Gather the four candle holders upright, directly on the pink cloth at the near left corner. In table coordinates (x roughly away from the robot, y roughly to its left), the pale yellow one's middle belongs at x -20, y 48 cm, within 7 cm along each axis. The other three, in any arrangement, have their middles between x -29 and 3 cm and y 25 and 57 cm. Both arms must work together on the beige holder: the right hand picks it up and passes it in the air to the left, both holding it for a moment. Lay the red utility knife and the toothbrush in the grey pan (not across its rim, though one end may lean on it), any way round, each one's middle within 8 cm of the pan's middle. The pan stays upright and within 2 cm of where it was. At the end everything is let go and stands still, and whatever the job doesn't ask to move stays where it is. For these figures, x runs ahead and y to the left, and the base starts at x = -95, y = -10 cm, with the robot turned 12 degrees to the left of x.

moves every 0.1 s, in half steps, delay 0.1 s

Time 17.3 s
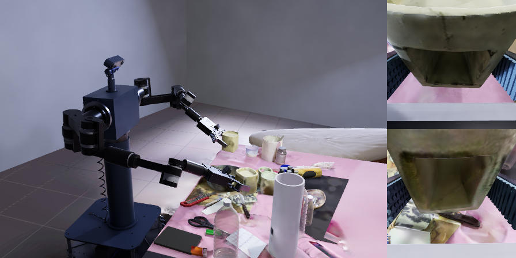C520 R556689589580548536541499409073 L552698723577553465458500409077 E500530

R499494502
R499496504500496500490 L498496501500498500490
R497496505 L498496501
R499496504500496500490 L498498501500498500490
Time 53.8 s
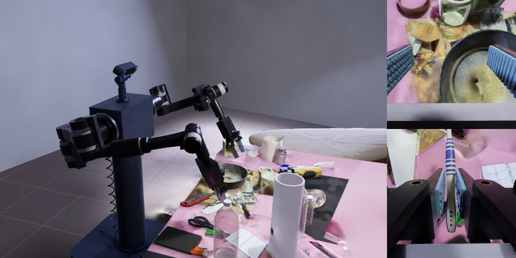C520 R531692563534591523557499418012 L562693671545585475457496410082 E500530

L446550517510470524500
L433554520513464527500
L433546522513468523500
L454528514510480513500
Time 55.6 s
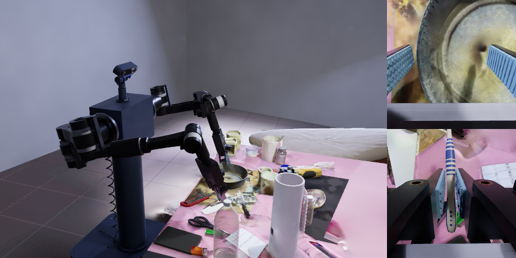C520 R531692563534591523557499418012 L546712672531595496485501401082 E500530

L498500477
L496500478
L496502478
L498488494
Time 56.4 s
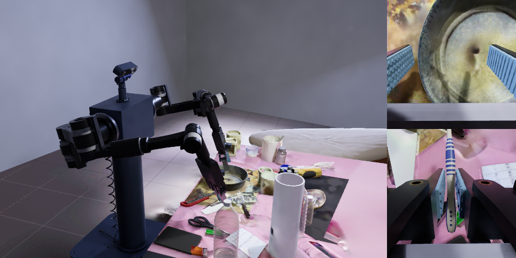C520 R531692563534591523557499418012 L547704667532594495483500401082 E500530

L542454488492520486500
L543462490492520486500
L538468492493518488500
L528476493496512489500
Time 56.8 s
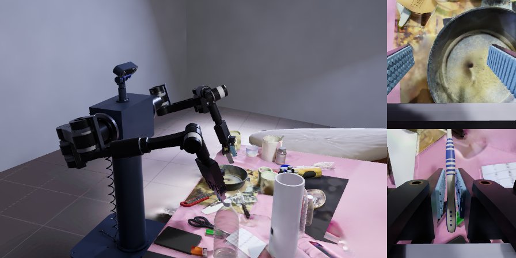C520 R531692563534591523557499418012 L555696666539591485469498405082 E500530

L519484495497508493500
L510492498
hold
hold
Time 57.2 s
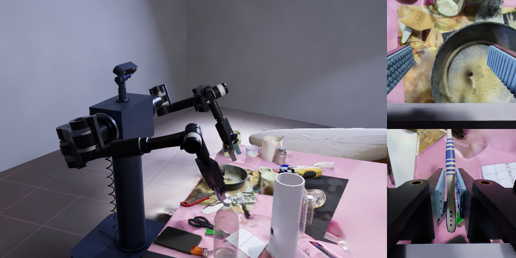C520 R531692563534591523557499418012 L558694665542589482465498406082 E500530

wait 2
L509504494497504499500
L530512484493512494500
L554520474489522489500
L571524472487530484500
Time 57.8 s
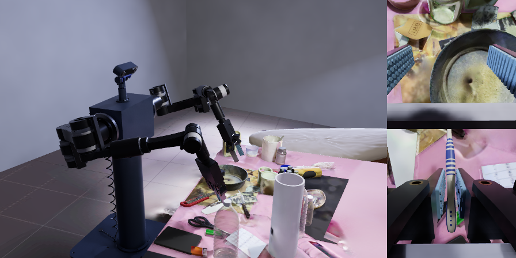C520 R531692563534591522557499418012 L564696661544586474455495411082 E500530

L579526476486532480500
L580526484487530477500
L572518493490526476500
L556512500494520479500
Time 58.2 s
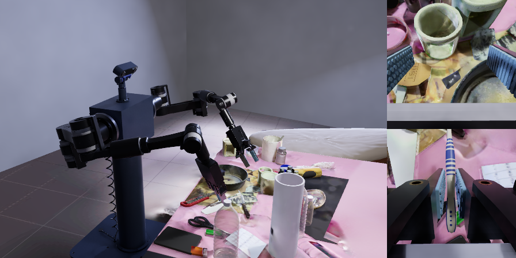C520 R531692563534591522557499418012 L580700657549575455434498425082 E500530

L533508502495510487500
L512504502
hold
hold
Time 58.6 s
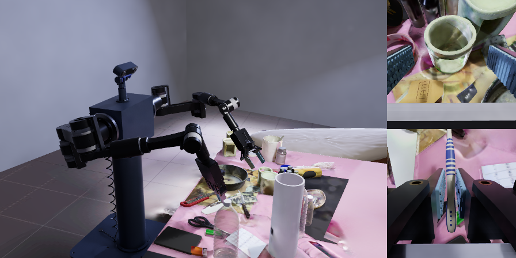C520 R531692563534591522557499418012 L585701657551571452431500427082 E500530

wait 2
L506504498
L509508494
L511514489
L512518487
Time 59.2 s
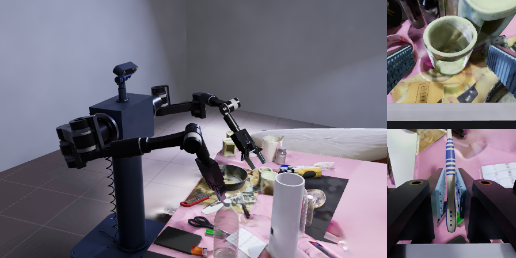C520 R531692563534591523557499418012 L586703656551571451431500428082 E500530

L511516489
L511516489
L513518489
L510518487
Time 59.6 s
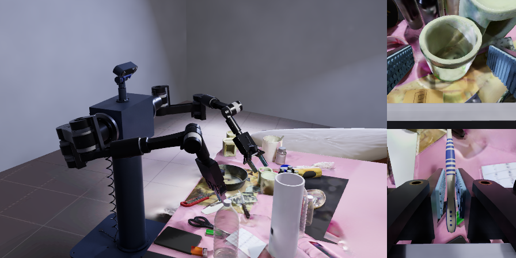C520 R531692563534591523557499418012 L589706654551571451431500428082 E500530

L510518487
L512520487
L509514490
L504508494
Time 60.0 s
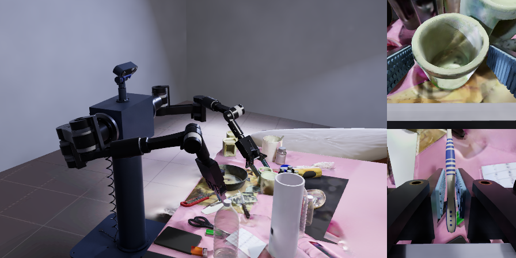C520 R531692563534591523557499418012 L591710651551571451431500428082 E500530

L506508493
L502506495500502500492
L499502498500502500492
L500500500500500500484
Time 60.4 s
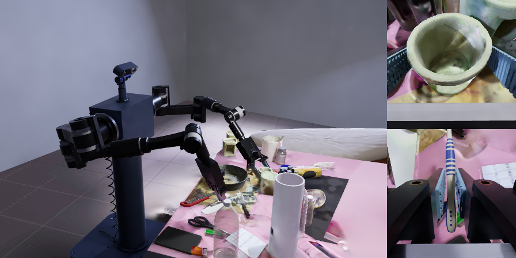C520 R531692563534591523557499418012 L592711650551571451430501428074 E500530

L500500500500500500484
L500500500500500500484
L500500500500500500492
L500500500500500500492
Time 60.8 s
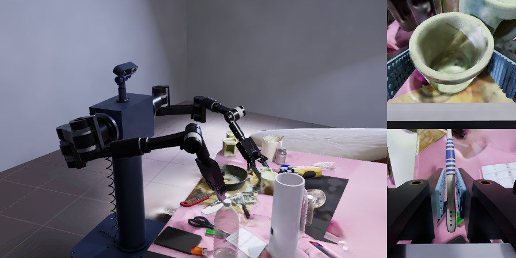C520 R531692563534591523557499418012 L592711650551571451430501428072 E500530

L504482505500498500492
L508464510
L501458513500488500490
L493460516500478500490
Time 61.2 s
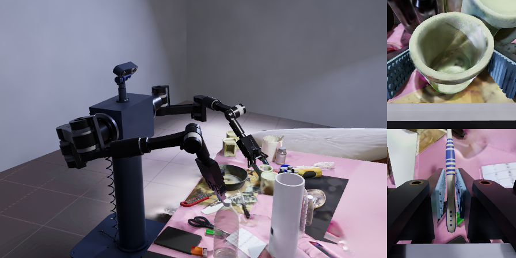C520 R531692563534591523557499418012 L593706653553571453434500424072 E500530

L488470513502472499490
L482480509502468499490
L481484507502472499490
L483486507502474499490
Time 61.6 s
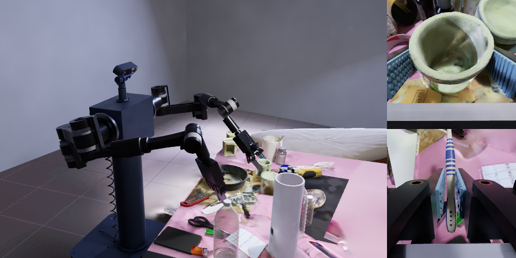C520 R531692563534591523557499418012 L590701655562571467453500412072 E500530

L487490505499480498490
L489492500499488498490
L496496501502494499490
hold
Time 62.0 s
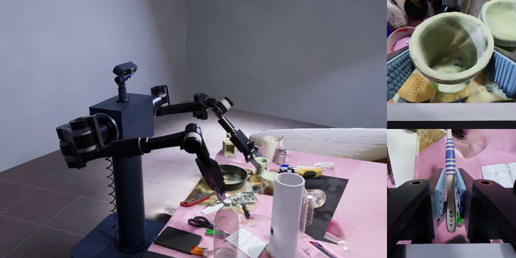C520 R531692563534591523557499418012 L587699656566571474463501407072 E500530

hold
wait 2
L498504512501496502490
L492514544501484504490
L485524583500468506490
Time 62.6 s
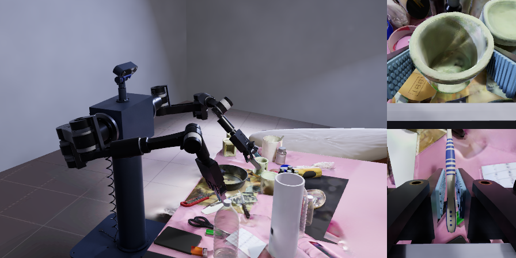C520 R531692563534591522557499418012 L587700659566572478468500405072 E500530

L479528616503456507490
L476524641504448505490
L471516649503446501490
L467506646503448497490
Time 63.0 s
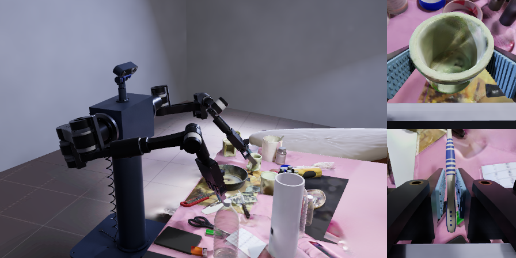C520 R531692563534591522557499418012 L581705688567574504506500400072 E500530

L469498628502452493490
L473494601502462493490
L483494560502478495490
L494498522501492497490
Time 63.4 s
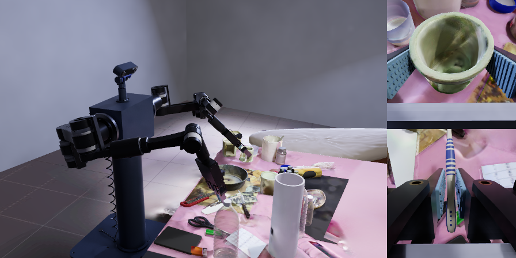C520 R531692563534591522557499418012 L576704710566571524534501406072 E500530

hold
hold
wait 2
R509500522500496500500
R527502580501486497500
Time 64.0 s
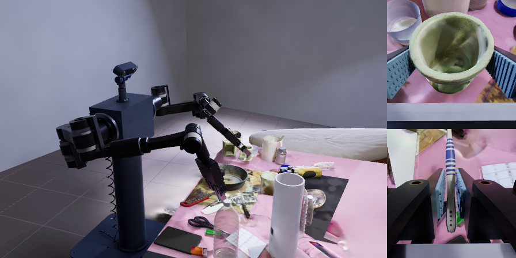C520 R531692564533592523557499418012 L576704710567571524534500406072 E500530

R545506652502476495500
R547512711504468494500
R535516751506462493500
R514516763507460495500
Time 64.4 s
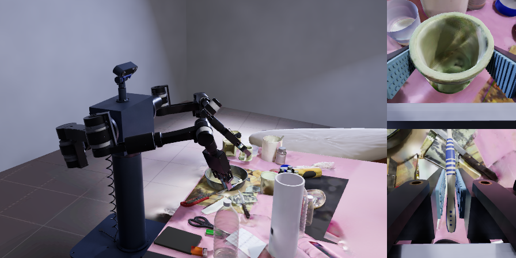C520 R540694605531589533574499432012 L576704709567571524534500406072 E500530

R493516748507464497500
R480514704507470497500
R483510625504482499500
R490504547502494499500
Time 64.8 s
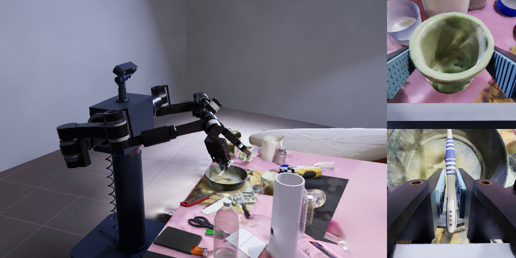C520 R538696647525587543587500450012 L576704710566571524534500406072 E500530

R497500510
hold
hold
hold
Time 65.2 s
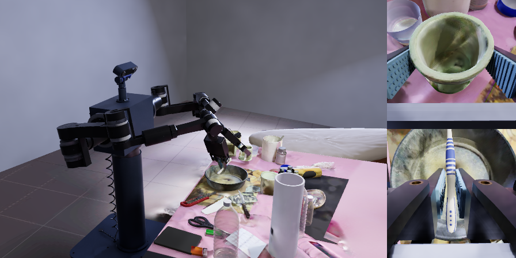C520 R538696648525587543587500451012 L576704710566571524534500406072 E500530

R502512499 L502506499
R502524499 L501510497
R499522498 L501510497
R499522498 L502510499500502500490
R502526499 L502510499
